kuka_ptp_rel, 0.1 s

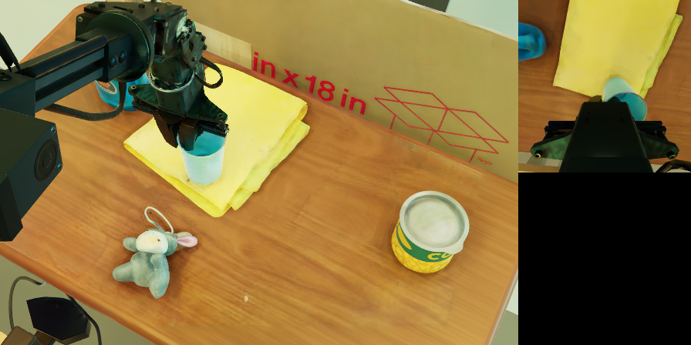R joints 11 13 17 0 56 3, 323 63 72, 4 0 -100, 13 -99 0, 6. Camera 31 -184 600, 46 25 -85, 48 -88 0

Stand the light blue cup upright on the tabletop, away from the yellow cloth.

PTP_REL {A1 -2.87, A2 -2.99, A3 1.46, A4 0.00, A5 1.71, A6 -0.85}
GRIP(0.0)
